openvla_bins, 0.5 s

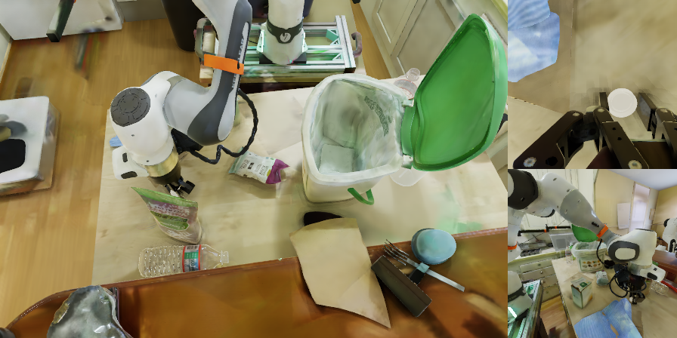R -201 57 835, 0 46 89, 87 43 -23, 36. Camera 779, -1 -46 -89

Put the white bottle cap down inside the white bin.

128 127 124 127 129 129 0
